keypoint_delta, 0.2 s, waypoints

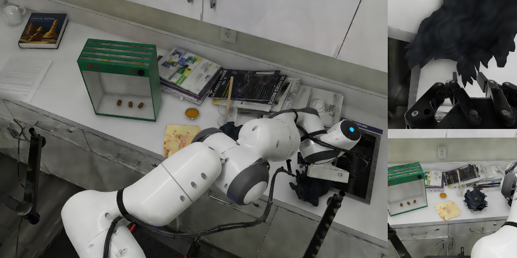R 436 1188 705, -8 97 21, -99 -11 12, 44. Camera 1227, 0 80 60, 100 0 0

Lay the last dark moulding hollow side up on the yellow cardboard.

R499497500459495507545504496
